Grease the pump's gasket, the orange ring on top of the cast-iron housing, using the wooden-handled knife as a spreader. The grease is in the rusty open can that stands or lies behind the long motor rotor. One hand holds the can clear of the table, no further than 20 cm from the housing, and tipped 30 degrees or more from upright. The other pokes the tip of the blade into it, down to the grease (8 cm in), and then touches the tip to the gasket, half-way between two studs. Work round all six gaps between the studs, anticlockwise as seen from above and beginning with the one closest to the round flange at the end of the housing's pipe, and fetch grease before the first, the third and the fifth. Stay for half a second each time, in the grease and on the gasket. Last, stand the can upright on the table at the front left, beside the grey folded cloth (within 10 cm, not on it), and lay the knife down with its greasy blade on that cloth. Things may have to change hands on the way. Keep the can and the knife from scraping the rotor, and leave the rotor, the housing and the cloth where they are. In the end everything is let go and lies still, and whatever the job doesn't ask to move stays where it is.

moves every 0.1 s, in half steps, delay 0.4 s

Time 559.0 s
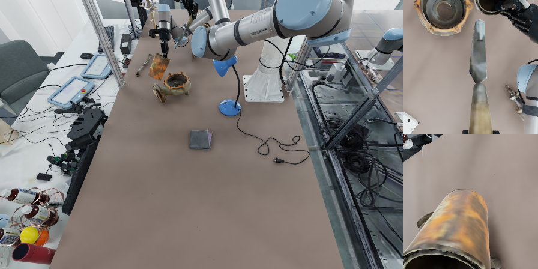C555 R431711558498572430506570572016 L478652576516598509441502581030

L405610428
L424590443
L450560460
L470538475
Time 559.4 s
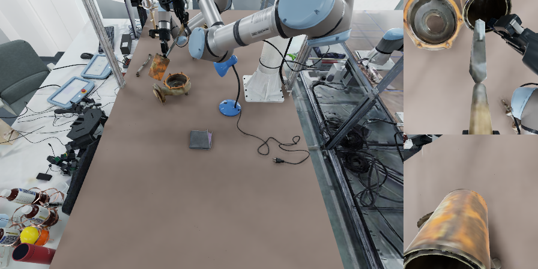C555 R431711558498572430506570572016 L463666570516598510441502581030

L484522483
L491514491
L495508492
L498506496
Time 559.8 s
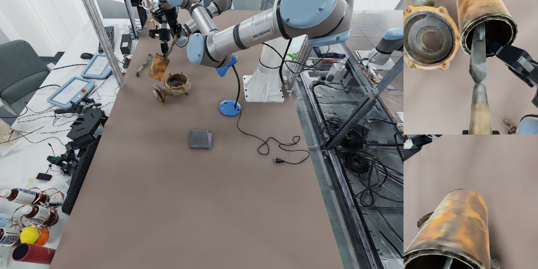C555 R431711558498572430506570572016 L455675564516598510441502581030

L500502498
hold
hold
hold
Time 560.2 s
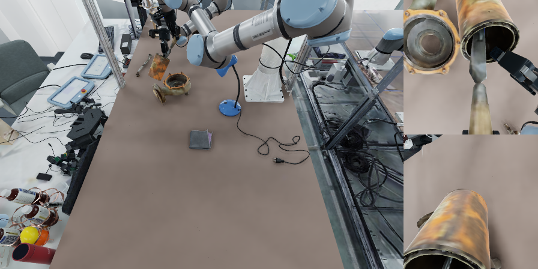C555 R431711558498572430506570572016 L454676563516598510441502581030

L500502496
L498504496
L498504496
L498502496
L500502498
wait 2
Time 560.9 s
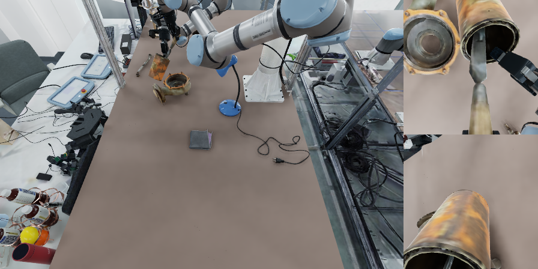C555 R431711558498572430506570572016 L454677562516598510441502581030

hold
L515480513
L532462523
L560430545
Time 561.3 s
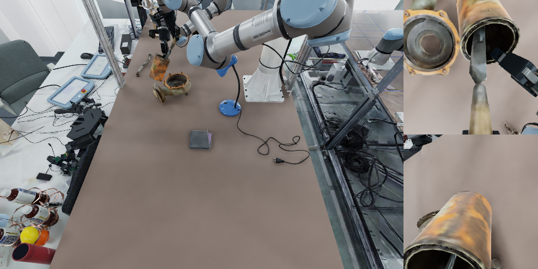C555 R431711558498572430506570572017 L454677562516598510441502581030

L587400568
L612378584
L627364589
L636406536
